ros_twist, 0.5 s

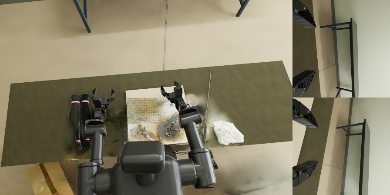R 558 -214 136, 88 20 -44, 22 -98 -2, 87. L 585 236 138, 95 -14 -28, -15 -99 -2, 105. Camera 54 -21 1411, 32 -2 -95, -11 -99 -2

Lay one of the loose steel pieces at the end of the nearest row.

right_twist: {linear: {x: -0.189, y: 0.156, z: -0.039}, angular: {x: -0.40, y: 0.99, z: 0.49}}
right_gripper: {position: 0.043}
left_twist: {linear: {x: 0.000, y: 0.000, z: 0.000}, angular: {x: 0.00, y: 0.00, z: 0.00}}
left_gripper: {position: 0.105}
